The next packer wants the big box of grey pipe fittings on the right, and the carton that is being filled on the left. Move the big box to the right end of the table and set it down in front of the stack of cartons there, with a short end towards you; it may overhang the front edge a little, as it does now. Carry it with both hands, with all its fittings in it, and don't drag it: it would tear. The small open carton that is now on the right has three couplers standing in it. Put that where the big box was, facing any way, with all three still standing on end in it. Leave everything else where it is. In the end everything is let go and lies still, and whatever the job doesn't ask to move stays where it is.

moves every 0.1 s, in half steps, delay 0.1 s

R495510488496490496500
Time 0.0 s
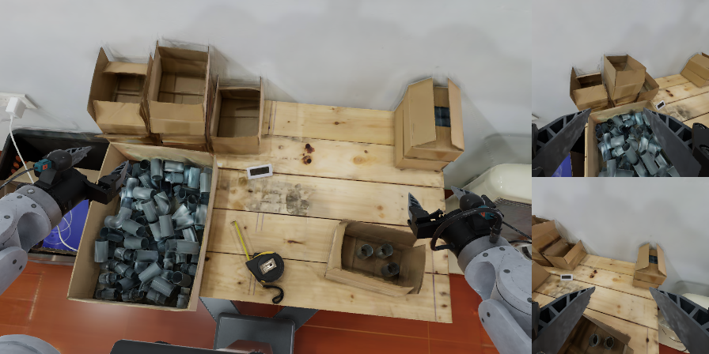C569 R576667307490558581599497514079e600600184 L426666322530557577593500464079e374604206

R490520479491482493500
R491530469485476489492
R487534463483472485492
R487534463485470485490
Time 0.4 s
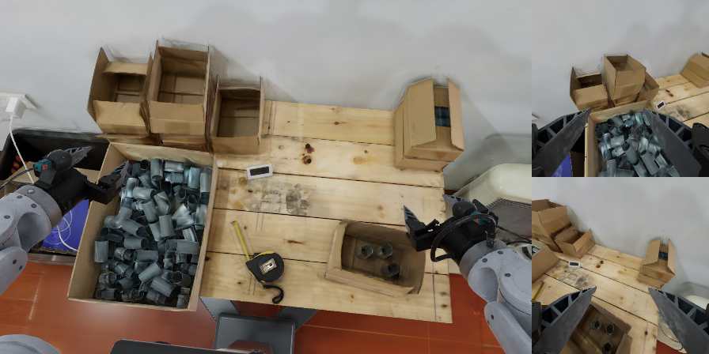C569 R573671302482565574595493529073e600598184 L426666322530557577593500464079e374604206

R485534463483470487494
R487534463483470487492
R485532463485470487495
R485534463483470485492
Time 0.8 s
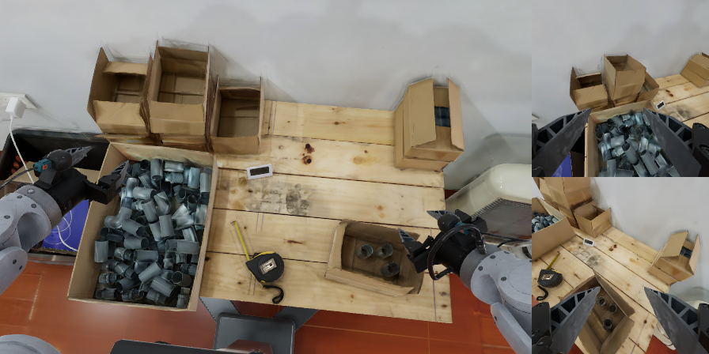C569 R569678294474575561586489551063e602595187 L426666322530557577593500464079e374604206

R485534463483470485494
R483534465485468487492
R485534463483468487495
R485534463483470487493
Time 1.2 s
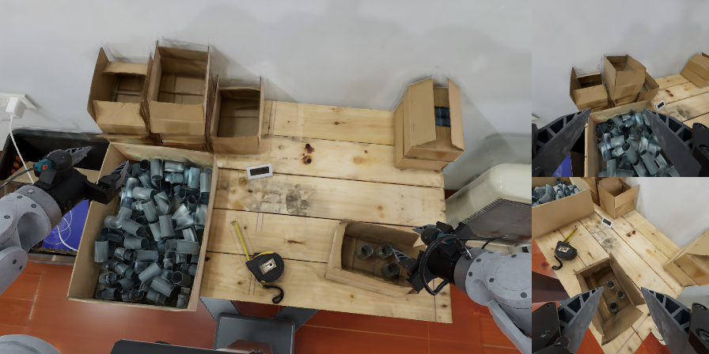C569 R566685286470584545571488570053e604593192 L426666322530557577593500464079e374604206

R483534463485470487495
R483534463483468487492
R483532463483468487494
R483530467485472487492
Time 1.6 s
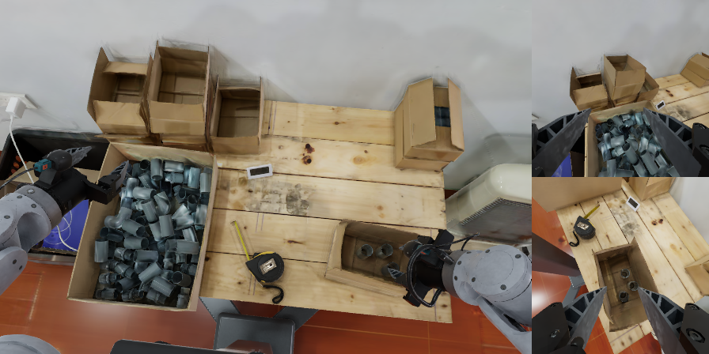C569 R563692278470591527552492585044e606592199 L426666322530557577593500464079e374604206

R485526471487476489495
R486520477491480493500
R491512487494488497500
R493510487494490497495
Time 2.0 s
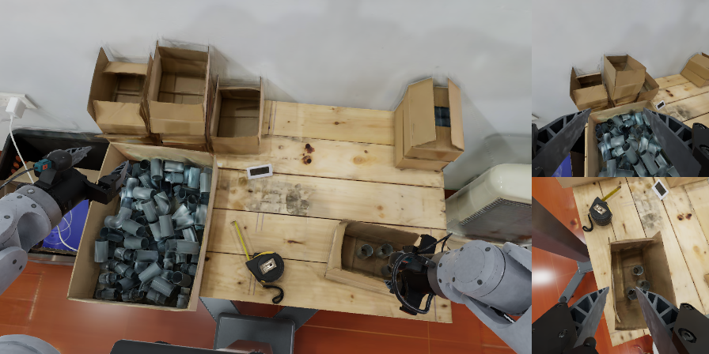C569 R560696273473595516538495592038e608593205 L426666322530557577593500464079e374604206

R497512488495490494495
R495512488496490496500
R493510487494492499500
R495508490496494496500
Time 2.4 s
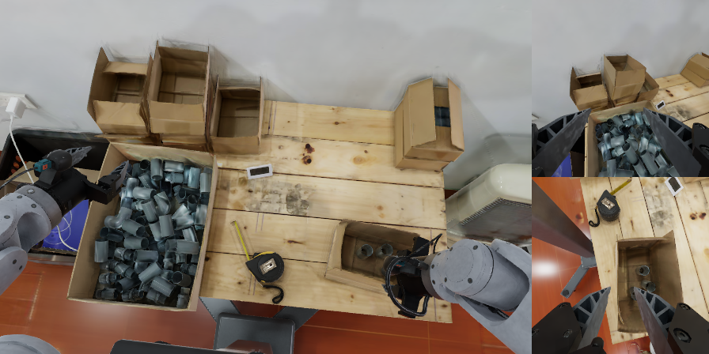C569 R560698271475596511532497595033e609593208 L426666322530557577593500464079e374604206

R497508490496492496500
R495508490496492498500
R495508490496494498500
R497506494
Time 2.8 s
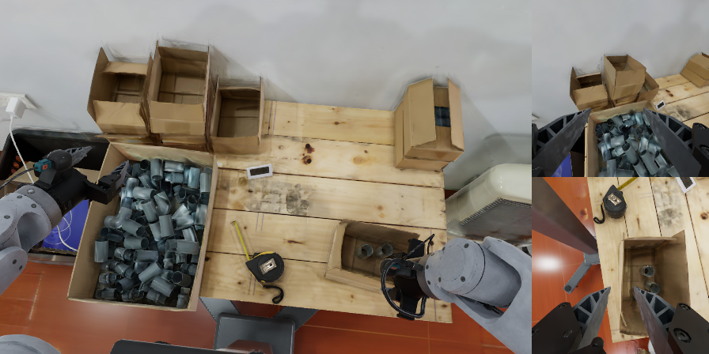C569 R559700269476597507527500596033e609593211 L426666322530557577593500464079e374604206

R500504496
hold
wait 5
R494522503
R488546505
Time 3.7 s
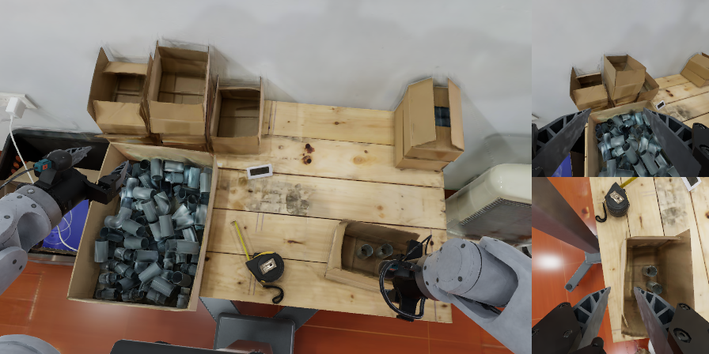C569 R559702269477597507527500596033e609594214 L426666322530557577593500464079e374604206

R484558501
R484556499
R486548499
R488538499
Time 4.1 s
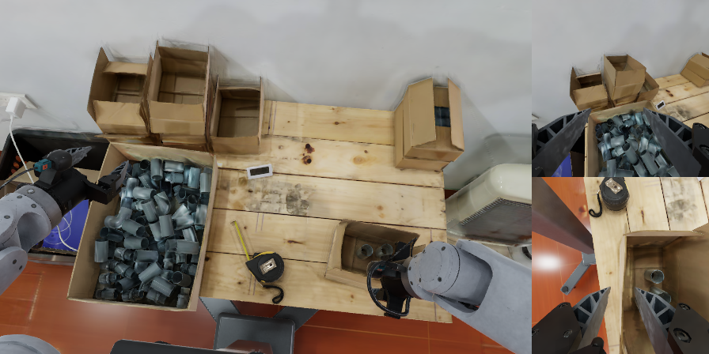C569 R556713270477597507527500596033e609596223 L426666322530557577593500464079e374604206

R492524499
R492520499
R494520501
R494518501
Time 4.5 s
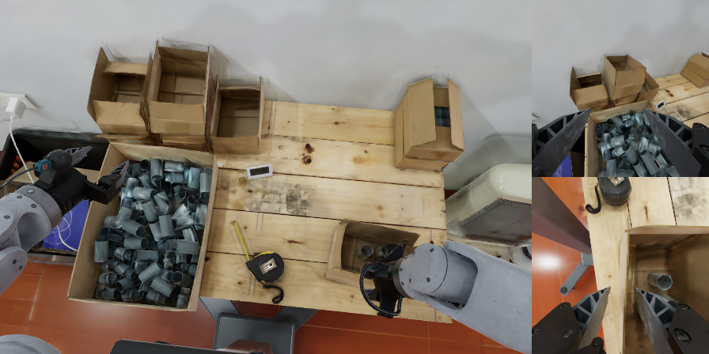C569 R555717270477597506526500597033e609598228 L426666322530557577593500464079e374604206

R496514500
R496512500
R496510500
R496510500
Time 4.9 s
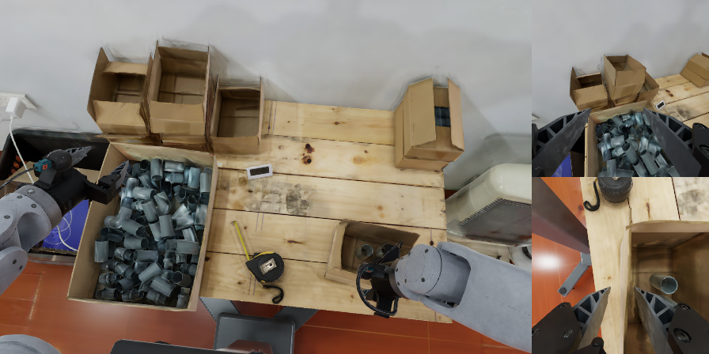C569 R554720270477597506526500597033e608599231 L426666322530557577593500464079e374604206

R496510500
R496508500
R498504500500500500466
R498502500500500500466
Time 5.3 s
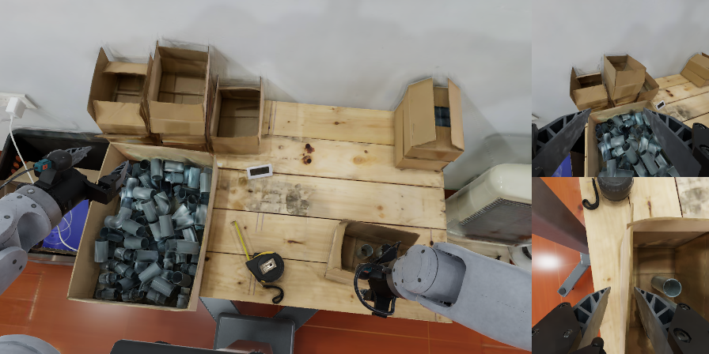C569 R554721270477597506526500597026e608600232 L426666322530557577593500464079e374604206

R500500500500500500481
hold
hold
hold
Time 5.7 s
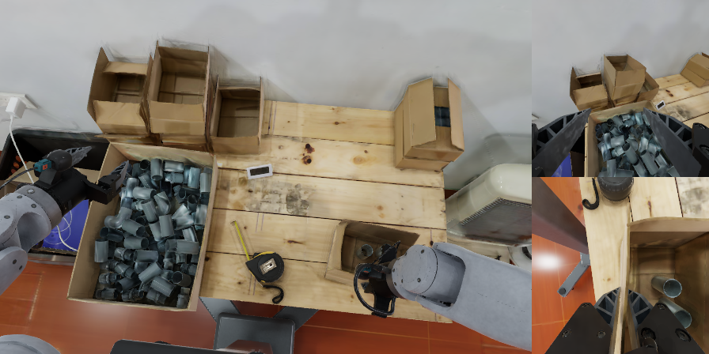C569 R554721270477597506526500597004e608600232 L426666322530557577593500464079e374604206

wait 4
R500482500
R500464500
R498448504
R499442506
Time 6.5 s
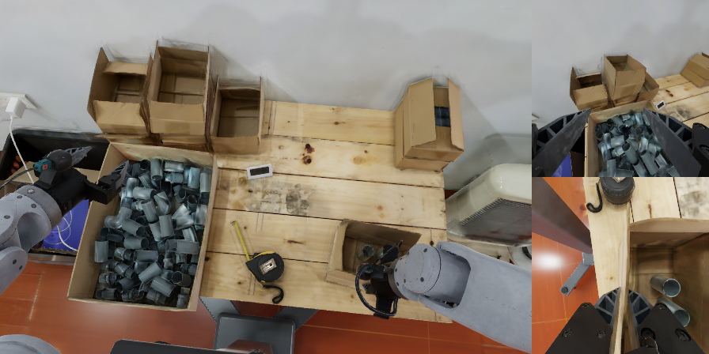C569 R554716269477597504525502597004e608598229 L426666322530557577593500464079e374604206

R499462510
R501484510
R501496506
R498496504
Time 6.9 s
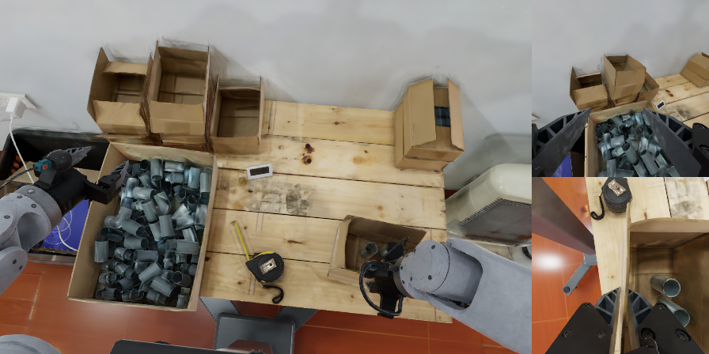C569 R554711270477597505526501597004e609597225 L426666322530557577593500464079e374604206

R498496504
R498496504
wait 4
R494500521
R488500541500498500497
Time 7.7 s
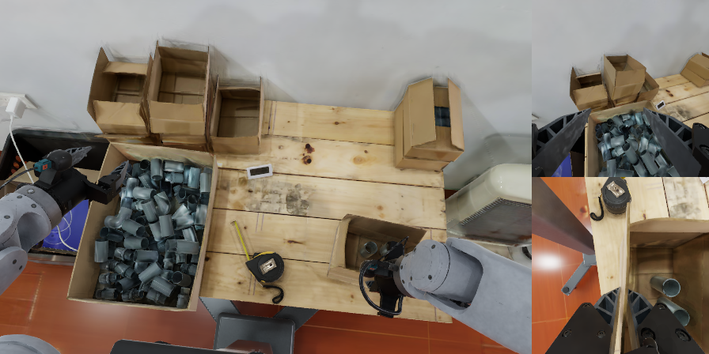C569 R553711271476597506526501596004e609597227 L426666322530557577593500464079e374604206

R483500562502494500497
R480502570500494500497
R478502570500494500497
R478500570502494500497
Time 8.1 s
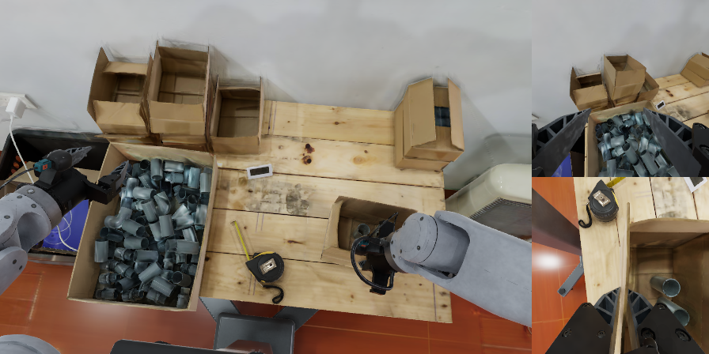C569 R550711284476597505523501597004e606598238 L426666322530557577593500464079e374604206

R478500570500494500497
R478500572500494500497
R476500574502494500497
R476500574502494500497
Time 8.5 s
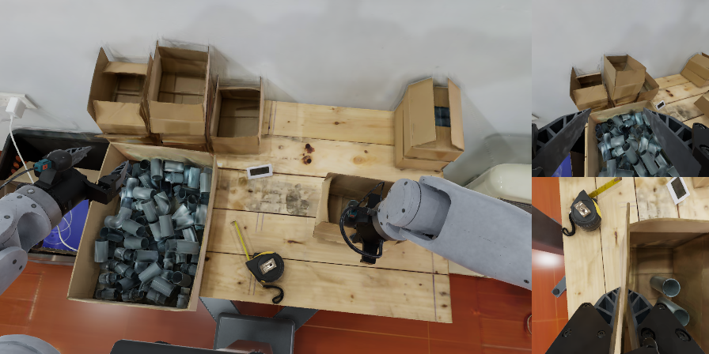C569 R546711298476597504520500598004e602600250 L426666322530557577593500464079e374604206

R476500572
R476500572500494500497
R476500572500494500497
R476500574500496498497
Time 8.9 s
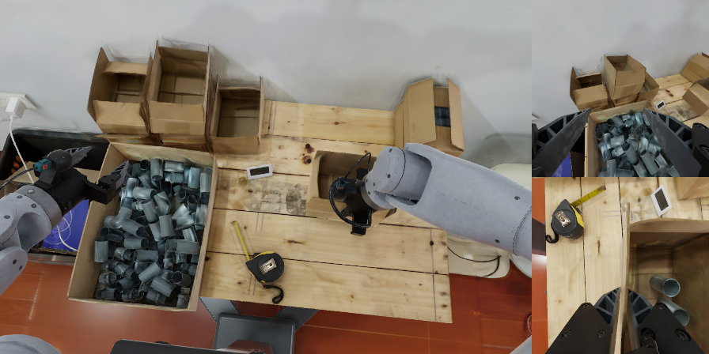C569 R542711310476597504517501599004e596601259 L426666322530557577593500464079e374604206

R474500573500494500497
R472500575502494500497
R476502572502496500497
R474502569500496500497
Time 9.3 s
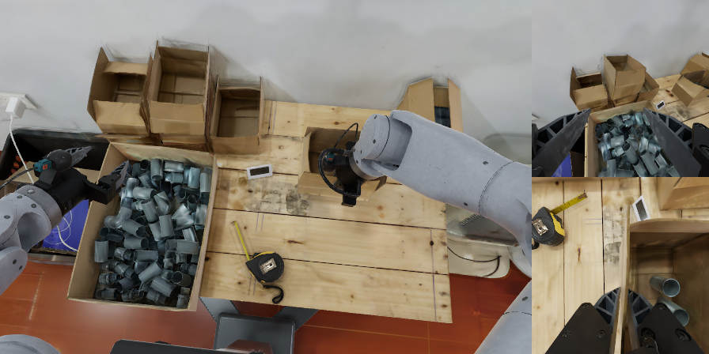C569 R537711327476597503513500599004e585603271 L426666322530557577593500464079e374604206

R476502570500496500497
R472502573500494500497
R476510566
R477516556500496500497
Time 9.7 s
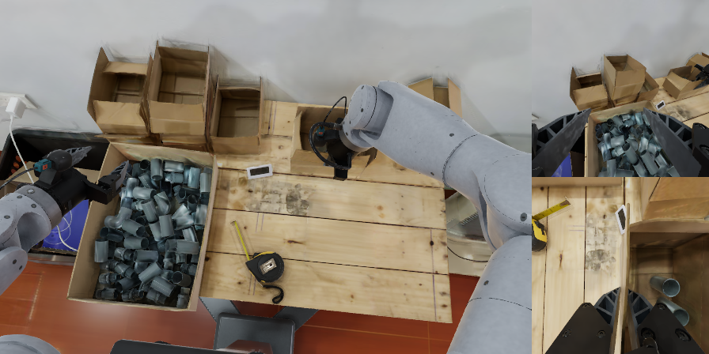C569 R534711339476597502510500599004e575605278 L426666322530557577593500464079e374604206

R480518542
R486512525
R489518511
R495524506
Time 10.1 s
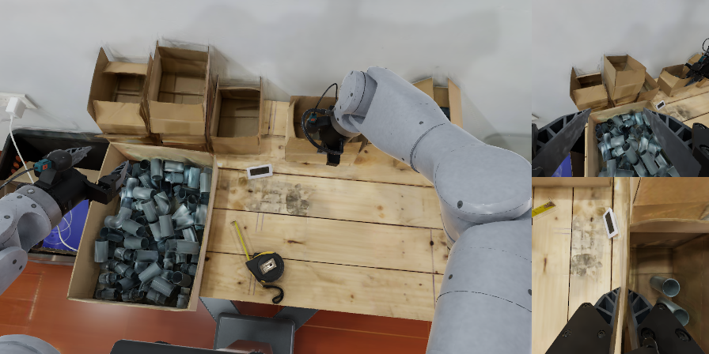C569 R532713347476597502509500600004e565610282 L426666322530557577593500464079e374604206

R494526503
R494522503
R496518500
R496514500
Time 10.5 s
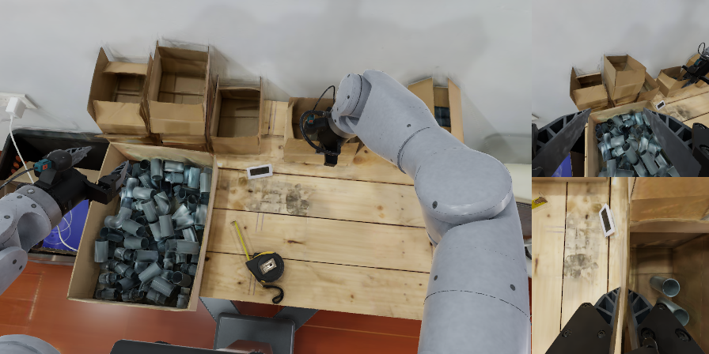C569 R531718348476597502509500600004e561614283 L426666322530557577593500464079e374604206

R498514498
R498514498
R498514498
R498512498
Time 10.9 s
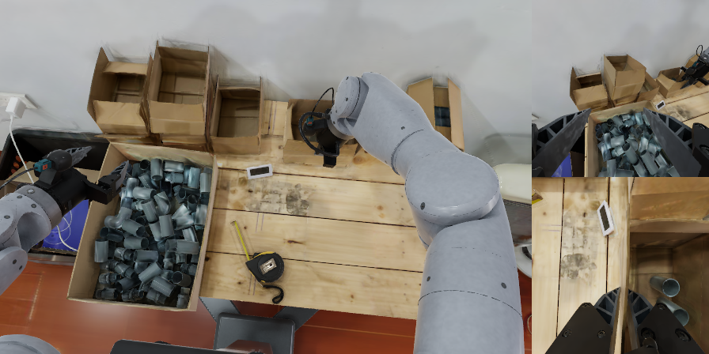C569 R531720348476597502509500600004e559616283 L426666322530557577593500464079e374604206

R498508496
R500506496
R500504498
R500504498
R500504498
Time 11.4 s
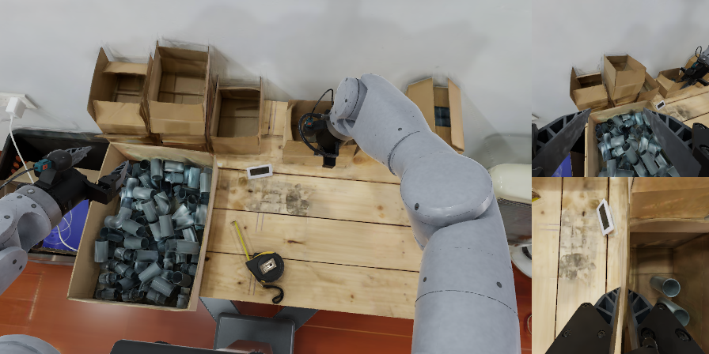C569 R531720348476597502509500600004e558616283 L426666322530557577593500464079e374604206

R500504496
R500502496
hold
hold
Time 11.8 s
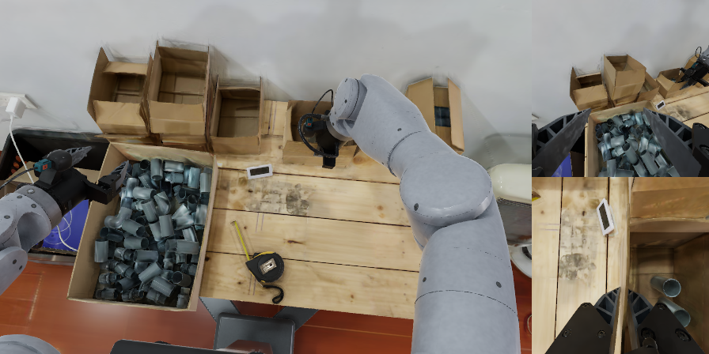C569 R531721348476597502509500600004e558616283 L426666322530557577593500464079e374604206

R500500500500498500525
R500500500500498500525
R500500502500500500517
hold
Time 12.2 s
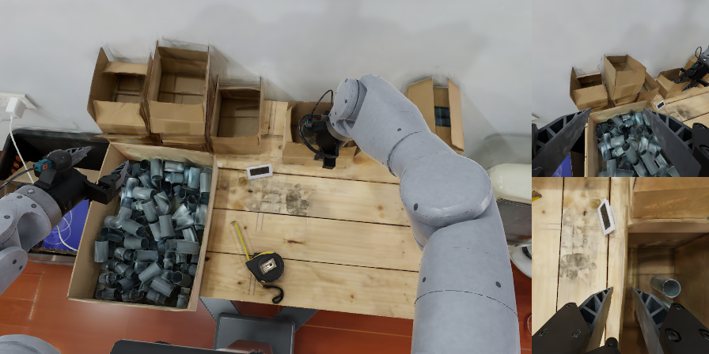C569 R531721348476597502508500600026e558616283 L426666322530557577593500464079e374604206

hold
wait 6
R504476500 L498504498498500500500
R510454499 L495508494496498500500
R516432505 L491510493494498501500
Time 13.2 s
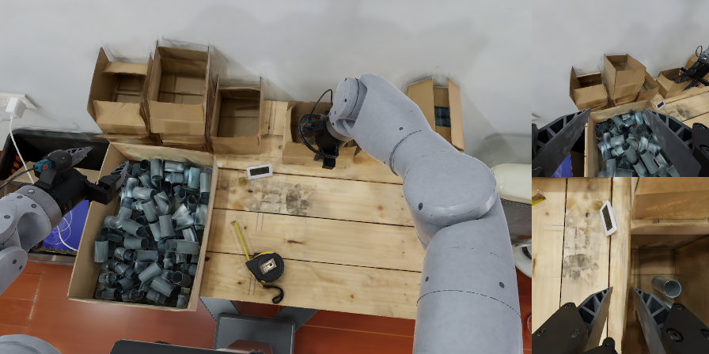C569 R530719347476597501508501600027e560614283 L426666322530557576593500464079e375605206

R520426504 L489512493492498501500e509522487
R520422504 L489512493492498503500e511526485
R516448503 L494504499
R506450497502502500500 L492510495496498500492
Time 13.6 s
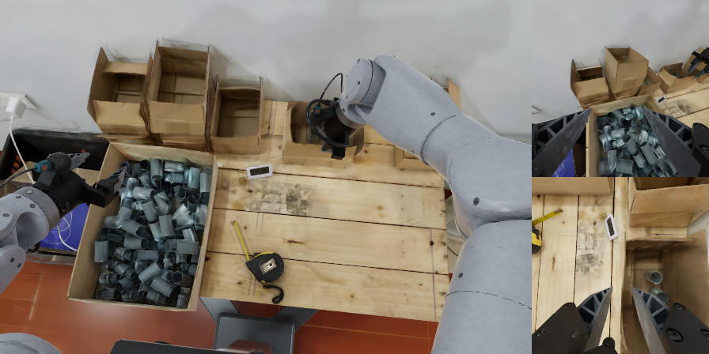C569 R533705348476597501508500600027e568604282 L424669320528562574594499465079e376607204

R499440486500504500500 L487518489490496501492
R499442492 L487518489490496501500
R482464483502518500500 L485518489490496503500
R461482467502534500500 L481524484486496503500e505512494
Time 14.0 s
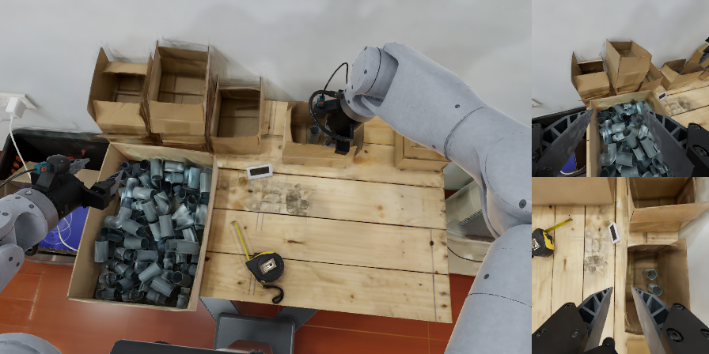C569 R533696345477597503513500599027e574598280 L422672318526566570595497467072e376607204

R446492455500534502500 L481524484486496503492e506512495
R446496453500534502500 L481522488488494501492
R461500465500522502500 L487516491492496501500
R458500461500520502500 L487516491492498503500
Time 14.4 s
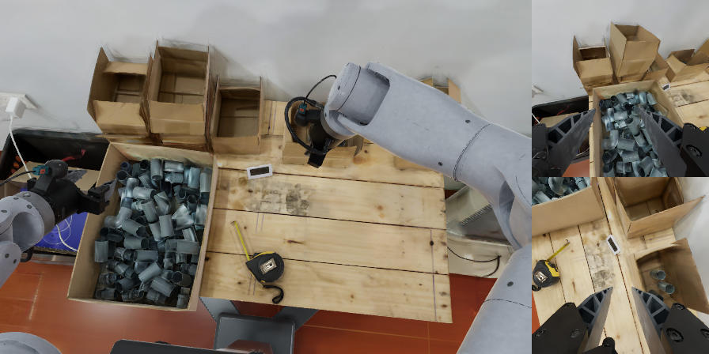C569 R523694338478597509537499593027e580599276 L419676315523573565595496471065e376609203

R452500460500532500500 L485522487488496503500
R456502462498520502500 L487516491492496503500
R458504461498520504500e501516494 L487516491492498501493
R452502460500532502500e499524494 L485522487488496501493
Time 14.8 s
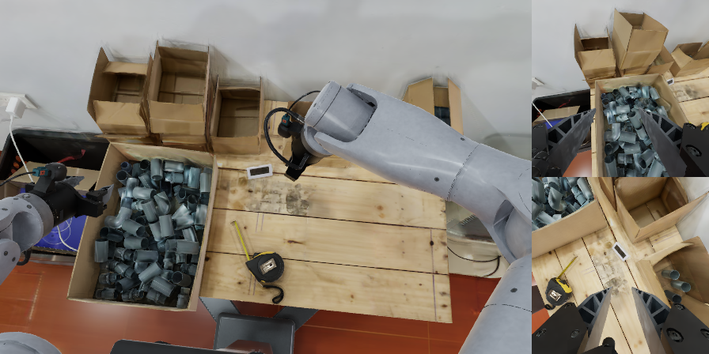C569 R514694331479597514556500583027e582605273 L416680313521577560596495473062e376608204

R463502463500520498500 L487516491490496503500
R456504460498518500500 L489516491490498503495
R448504458500530502500 L485520487488498503500
R452504460498520502500e485498511 L487516491492498503500
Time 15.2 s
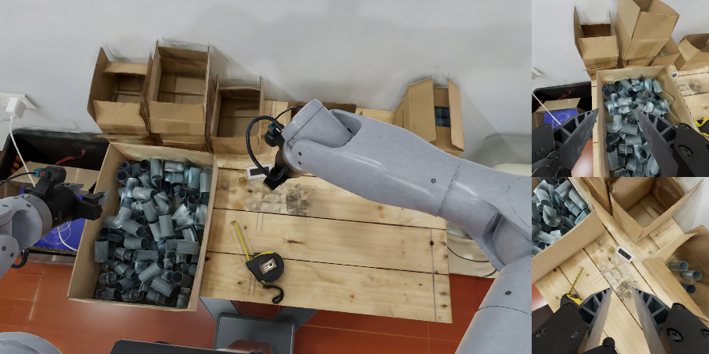C569 R507694325483597518570499571027e581609273 L414684310518582554597495475055e376608206

R454506460498520502500e478480524 L487516491492496501500
R457498468504528498500 L485522485488496501500
R459500465500518498500 L487516491492498503500
R456506462500518500500 L487516491492498503493
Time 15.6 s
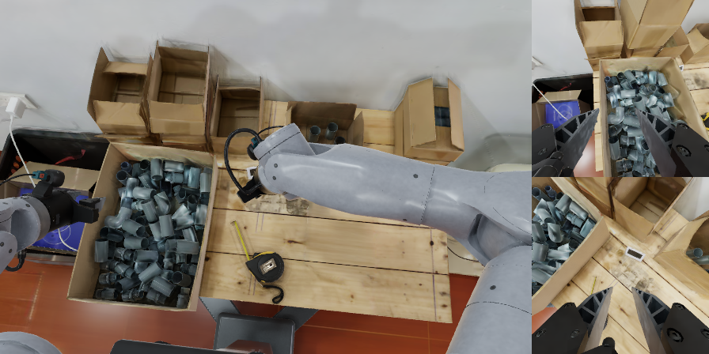C569 R497695317486597520583500556027e576611276 L411688308516586549597495478054e375608207

R448506460502528500500 L485522487488496503493e490486519
R454504458498518500500e467512515 L487516491490496503500e490484519
R452504460498520502500e461512515 L487516489490498503495
R451504462500530500500 L483522485488496503495
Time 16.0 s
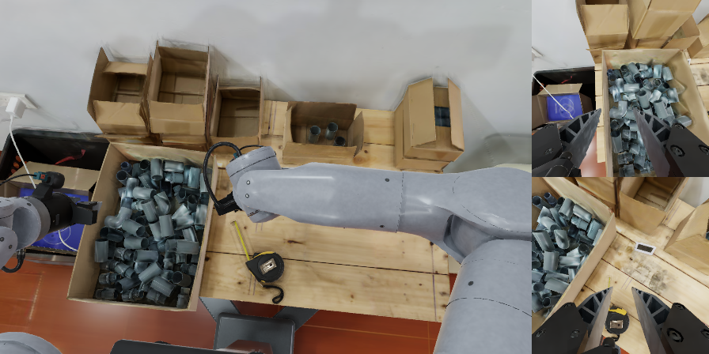C569 R489696311490597523591500541027e570615278 L409691306514589544598494480047e374606210

R455506462498518500500 L487518489490498501500
R452506460500518500500 L487516491492498501500
R448506458500530500500 L485520487488496503500
R454506460498520502500e449500518 L487516489490496503500e492486519
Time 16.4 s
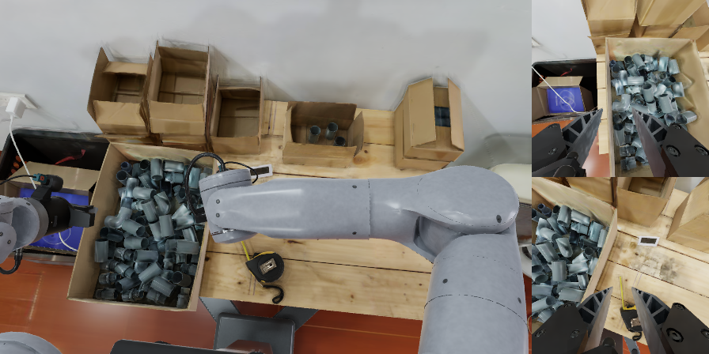C569 R479697303496597526598499519027e560619281 L406695303511593536599494484044e373605212

R457506466500518502505e448490521 L489514493492498503493e492482521
R462502473502522498505 L485518487490498503493
R459504467500520498500 L487518489490498503500
R474504478500510500500e461486513 L491510493
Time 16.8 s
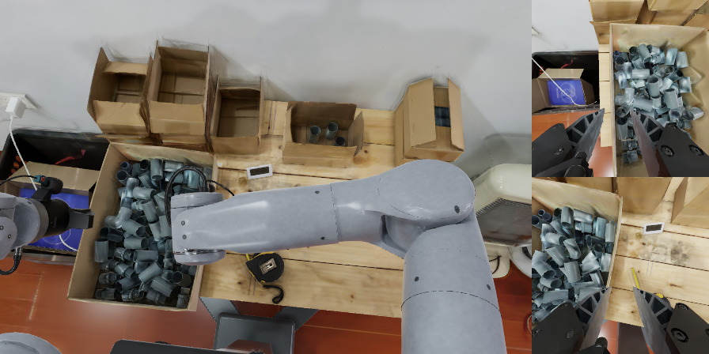C569 R472699297500597526600500503031e550619283 L404698301510595530599494486037e372603216

R478502482500508500500e465472517 L494506497496500500495
R483500491502512498500 L492508495496498500495
R481500488502510500500 L492508495
R485502485500508500500e471480511 L496508496496498500500
